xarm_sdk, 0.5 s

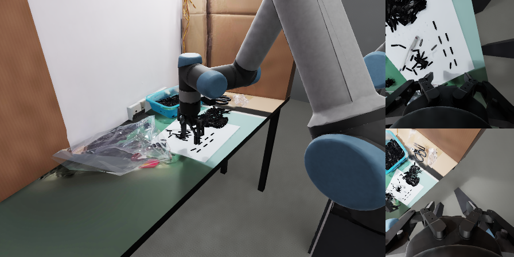R 329 -299 451, -2 1 -100, -65 -76 0, 85. L 559 204 65, 1 0 -100, -94 34 -1, 85. Camera 87 813 549, 52 -69 -50, -80 -60 0
right.set_servo_cartesian([328.6, -299.4, 451.3, 179.7, 1.6, -40.9])
right.set_gripper_position(850)
left.set_servo_cartesian([559.4, 204.0, 64.8, -179.5, 0.0, -110.0])
left.set_gripper_position(849)

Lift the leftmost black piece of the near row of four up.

right.set_servo_cartesian([393.4, -279.7, 445.1, 185.9, 1.8, -25.5])
left.set_servo_cartesian([557.7, 205.8, 63.9, -179.7, 0.0, -109.8])
